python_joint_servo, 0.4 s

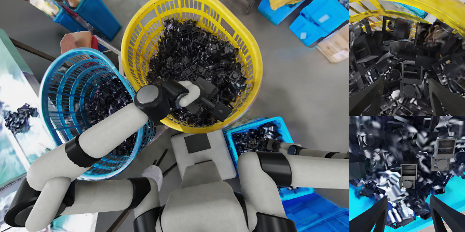R joints 33 102 -44 -101 -73 4 1, -24 -460 353, 0 0 -100, 54 84 0, 51. L joints 33 164 98 -117 75 5 -62, 311 -115 811, -17 -32 -93, -58 80 -16, 56. Camera 247 -67 1256, 11 18 -98, -29 -94 -20
right.servo_j([0.568, 1.780, -0.770, -1.764, -1.277, 0.068, 0.025])
right.gripper.move(0.051)
left.servo_j([0.583, 2.865, 1.715, -2.048, 1.307, 0.095, -1.075])
left.gripper.move(0.056)

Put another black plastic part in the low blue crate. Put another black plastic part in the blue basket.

right.gripper.move(0.053)
left.servo_j([0.589, 2.874, 1.706, -2.054, 1.307, 0.096, -1.065])
